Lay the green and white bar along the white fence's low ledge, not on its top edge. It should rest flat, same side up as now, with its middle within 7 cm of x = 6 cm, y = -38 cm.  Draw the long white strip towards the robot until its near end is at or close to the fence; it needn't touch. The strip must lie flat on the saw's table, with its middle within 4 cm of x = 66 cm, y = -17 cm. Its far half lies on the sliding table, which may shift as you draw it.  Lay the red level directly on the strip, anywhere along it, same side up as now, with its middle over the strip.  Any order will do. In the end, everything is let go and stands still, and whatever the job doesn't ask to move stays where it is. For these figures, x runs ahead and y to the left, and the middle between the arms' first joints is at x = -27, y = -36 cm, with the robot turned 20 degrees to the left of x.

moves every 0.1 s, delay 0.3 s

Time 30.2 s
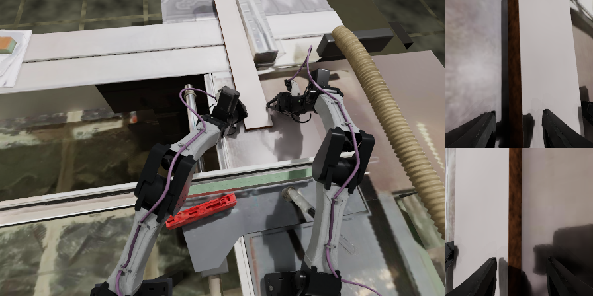C565 R550676378437567540577563515039 L522676374543560567574434512035

R495509497495502498500 L495510497497499502500
R495509497495502498500 L494510497497499502500
R495509497495502498500 L494509497497499502500
R495508497495502498500 L494510497497499502500
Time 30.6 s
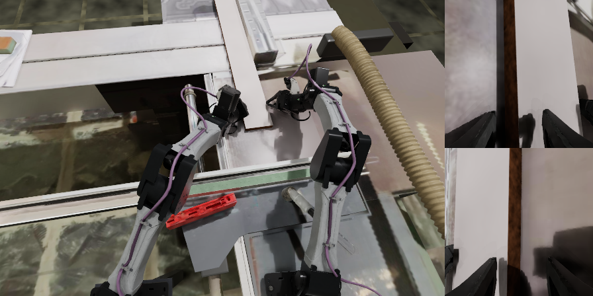C565 R549676380437567540577563515039 L522676375544560567574433511035

R495509497495501498500 L494510497497499502500
R495509497496501498500 L494510497497499502500
R495509496495501498500 L494510497497499502500
R495508496496502498500 L494509497497499502500
R495508496496502498500 L494509497497499502500
R495509496495502498500 L495509496497500502500
R496509495495502498500 L496509496497500502500
R496509495494502497500 L496509496497500502500
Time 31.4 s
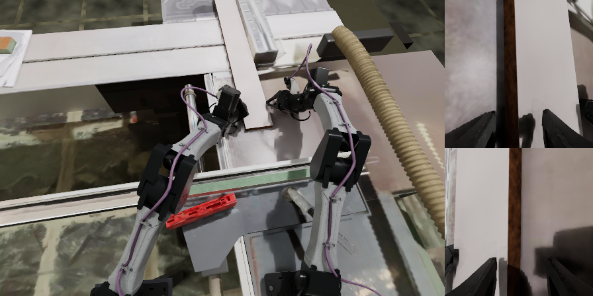C565 R549676380437566541576563515039 L522676375544560567574433511035

R495504495494502497500 L501504497497500502500
R493499494494502497500 L505498498497500502500
R489499494495502497500 L506499499497499502500
R484499494495502498500 L508499499
